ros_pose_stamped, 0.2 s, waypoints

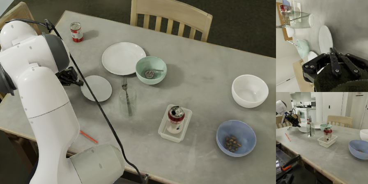R 498 267 50, 22 -77 -61, -14 59 -80, 4. Camera -290 -264 1227, 56 19 -80, 32 -95 0
pose: {position: {x: 0.4985, y: 0.2671, z: 0.0500}, orientation: {x: -0.114, y: 0.889, z: -0.439, w: 0.068}}
gripper: {position: 0.0039}

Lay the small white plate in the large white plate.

pose: {position: {x: 0.4952, y: 0.2653, z: 0.0700}, orientation: {x: -0.120, y: 0.882, z: -0.452, w: 0.057}}
gripper: {position: 0.0004}
